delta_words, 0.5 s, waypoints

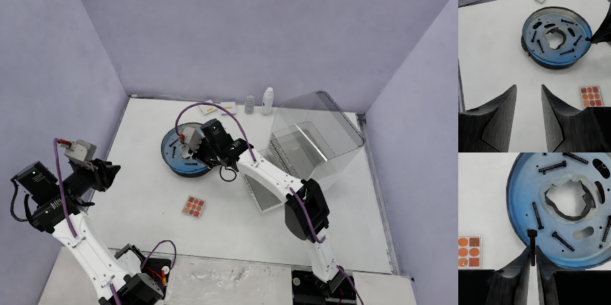R -105 801 455, -69 66 30, 32 -10 94, 5. L -338 655 352, 37 30 88, 93 -2 -38, 28. Camera 943, 1 86 52, 100 -1 0

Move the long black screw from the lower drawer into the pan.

R left 82 down 39 away 39 tipnear 7 cw 22 tipleft 10 close 5 L right 0 tipaway 0 open 1
